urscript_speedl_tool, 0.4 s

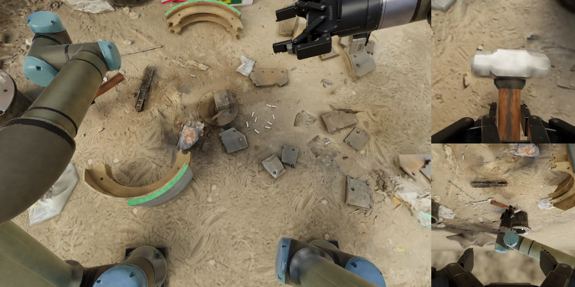R 131 336 361, -87 47 15, -17 0 -99, 85. L -492 724 426, -16 97 -16, -65 1 76, 32. Camera 817, 1 95 31, 100 -1 0

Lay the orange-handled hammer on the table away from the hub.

speedl(in_tool([0.000, 0.000, 0.000, 0.00, 0.00, 0.00]), a=5) # right
rq_move(9) # right
speedl(in_tool([0.041, 0.015, 0.014, 0.00, 0.09, -0.03]), a=5) # left
rq_move(254) # left
